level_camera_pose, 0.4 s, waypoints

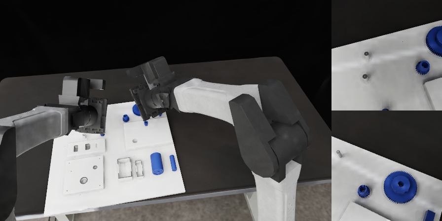R -57 610 560, -43 68 59, 82 1 58, 41. L -214 635 519, 8 72 69, 99 0 -11, 37. Camera 707, 0 73 68, 100 1 0
R486653390457568559582501558041 L447659380508572569599500489037

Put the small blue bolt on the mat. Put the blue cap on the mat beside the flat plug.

R484663393459570558582500558041 L446665386508571570599500489036
